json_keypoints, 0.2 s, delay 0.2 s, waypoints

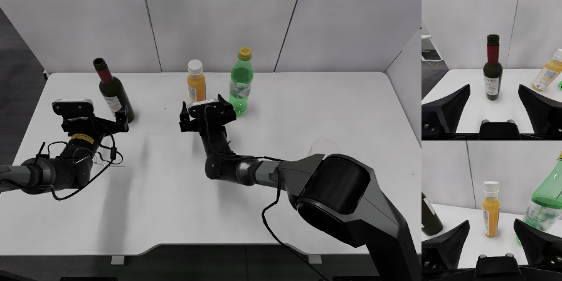R 462 62 122, 95 24 -19, 25 -97 1, 90. L 418 309 152, 94 0 -34, 0 -100 0, 99. Camera 22 36 683, 50 0 -87, 1 -100 0
{"right": {"points": [347.6, 32.6, 144.0, 448.2, 114.9, 121.1, 475.5, 8.7, 122.2]}, "left": {"points": [304.8, 308.6, 192.9, 417.6, 249.0, 152.1, 417.9, 368.0, 152.6]}}

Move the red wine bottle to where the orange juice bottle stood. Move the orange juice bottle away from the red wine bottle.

{"right": {"points": [391.5, 46.1, 119.2, 491.3, 129.2, 96.0, 519.5, 23.4, 96.6]}, "left": {"points": [355.8, 310.7, 172.0, 468.5, 251.5, 130.5, 468.5, 370.5, 131.2]}}
